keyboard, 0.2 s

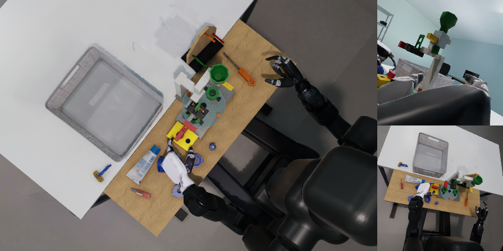R 270 1182 308, -90 -38 -22, -5 -40 91, 61, tips -31 85 163, -35 162 176, -32 94 110, -52 98 108, -68 101 103. L -21 1258 62, 36 60 72, -86 -8 50, 62, tips -7 100 162, -7 183 165, 9 105 109, 27 109 111, 48 115 108. Camera 1351, 0 99 10, 100 0 0

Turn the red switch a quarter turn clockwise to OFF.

L> a7 f1 w8 k4 e3
